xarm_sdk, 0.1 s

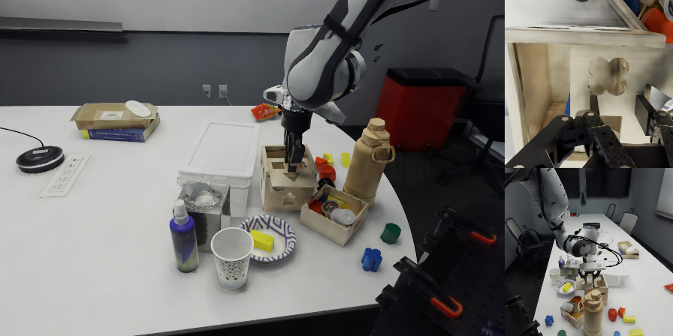R 575 -49 141, 0 0 -100, -78 63 0, 41. Camera 166 518 592, 58 -59 -56, -70 -71 3
arm.set_servo_cartesian([575.0, -49.3, 140.8, -179.9, 0.3, -128.9])
arm.set_gripper_position(395)

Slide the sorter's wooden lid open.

arm.set_servo_cartesian([532.0, -15.6, 138.8, -180.4, 0.0, -130.0])
arm.set_gripper_position(391)
